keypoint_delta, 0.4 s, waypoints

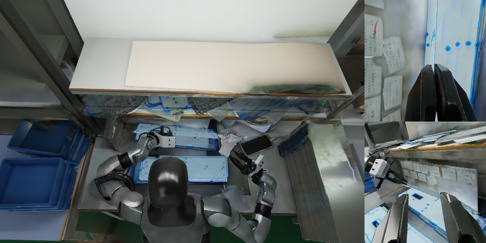R 225 851 323, -74 -11 67, 63 23 74, 28. L -56 947 456, 48 68 56, -3 65 -76, 2. Camera 1084, 1 87 49, 100 -2 0

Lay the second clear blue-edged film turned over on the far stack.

R514519499502517509508537507 L511549504486483531486485520
